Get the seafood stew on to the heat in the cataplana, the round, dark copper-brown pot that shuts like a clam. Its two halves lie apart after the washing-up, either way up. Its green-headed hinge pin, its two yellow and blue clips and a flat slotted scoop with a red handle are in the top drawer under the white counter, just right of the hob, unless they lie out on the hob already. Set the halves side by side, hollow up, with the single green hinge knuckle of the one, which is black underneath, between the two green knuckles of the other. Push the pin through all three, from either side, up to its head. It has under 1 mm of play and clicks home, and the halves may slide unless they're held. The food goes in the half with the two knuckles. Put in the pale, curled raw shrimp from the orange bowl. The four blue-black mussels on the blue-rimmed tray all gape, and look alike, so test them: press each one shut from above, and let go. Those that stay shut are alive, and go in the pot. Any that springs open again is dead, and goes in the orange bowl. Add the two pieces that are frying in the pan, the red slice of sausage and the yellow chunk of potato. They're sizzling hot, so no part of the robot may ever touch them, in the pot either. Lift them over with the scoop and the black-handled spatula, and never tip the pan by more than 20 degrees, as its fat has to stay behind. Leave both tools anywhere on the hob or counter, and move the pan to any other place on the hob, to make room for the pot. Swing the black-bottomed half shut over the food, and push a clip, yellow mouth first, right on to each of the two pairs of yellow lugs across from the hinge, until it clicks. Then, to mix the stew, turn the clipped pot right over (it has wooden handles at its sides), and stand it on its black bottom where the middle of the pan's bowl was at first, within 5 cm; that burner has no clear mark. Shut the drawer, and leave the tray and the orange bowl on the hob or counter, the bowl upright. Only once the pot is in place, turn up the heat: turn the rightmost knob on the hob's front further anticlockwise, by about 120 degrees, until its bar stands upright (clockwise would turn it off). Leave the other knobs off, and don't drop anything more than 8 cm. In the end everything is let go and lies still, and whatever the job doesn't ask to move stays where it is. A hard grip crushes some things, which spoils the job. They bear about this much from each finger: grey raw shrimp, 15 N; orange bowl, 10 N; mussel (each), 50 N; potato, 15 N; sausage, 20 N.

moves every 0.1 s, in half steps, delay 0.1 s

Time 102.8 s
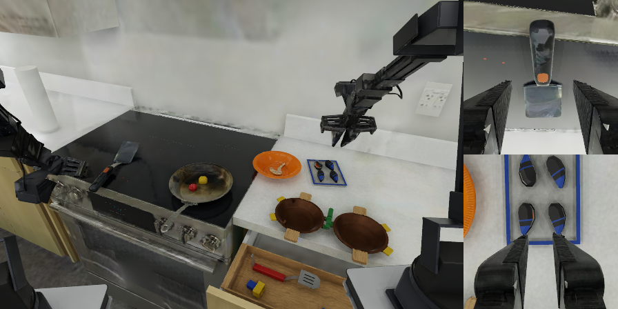C533 R583609435503589546600500493020 L386627418511581557402499520053

hold
hold
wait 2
R504522502496496500488
R508542507490492499488
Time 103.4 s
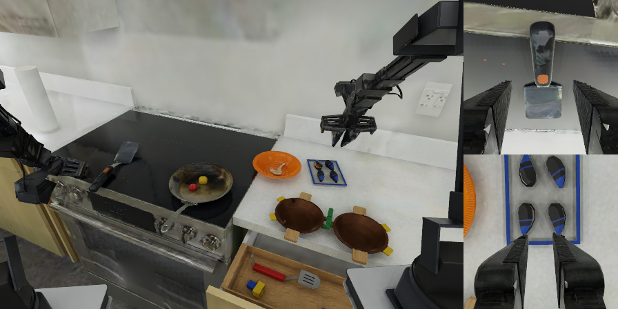C533 R583610435502589546600500495011 L386627418512581557402500520053

R512562507484490499495
R516572505482490501500
R520574503482490501500
R522574504482492501500
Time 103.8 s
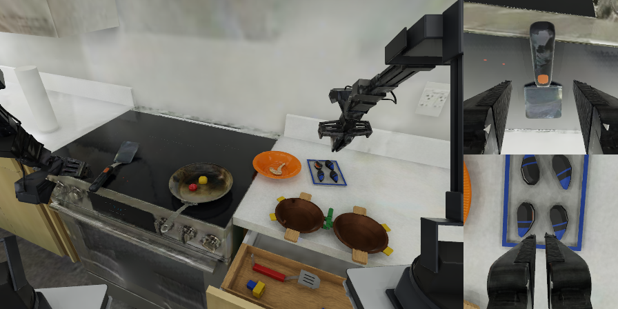C533 R584620437500592539600499504007 L386627418512581557402500521053

R522572504482492501500
R520572503482490501500
R520572503482490501500
R522572502482490501500
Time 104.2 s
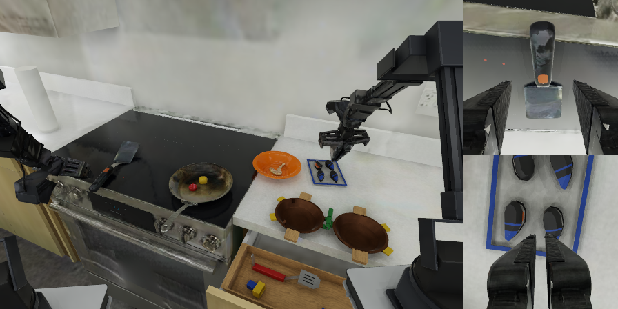C533 R585629439498595531599499511007 L386627418512581557402499521053

R518562499488496501500
R512554495494500502500
R510548495
R508546495
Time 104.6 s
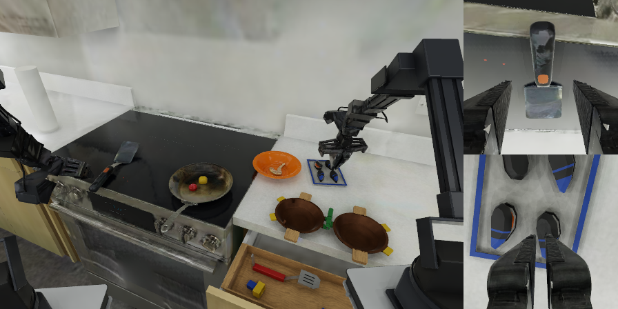C533 R587637440497596527599500514007 L386627418512581557402499521053

R508546495
R508546495
R509536493
R507528490
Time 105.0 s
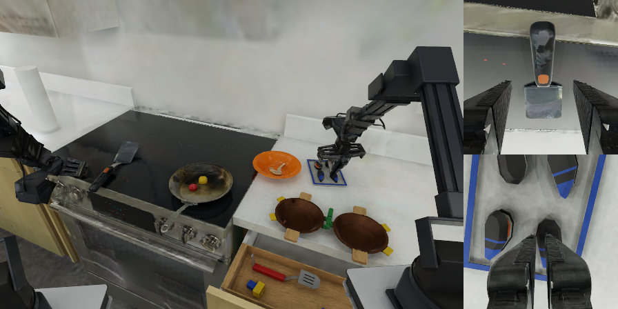C533 R587641441497596528599499513007 L386627418512581557402500521053

R507526486
R507526484
R507526484
R509526485494502500500
R507526484494502502500
R507526484494502502500
R505506482494502502500
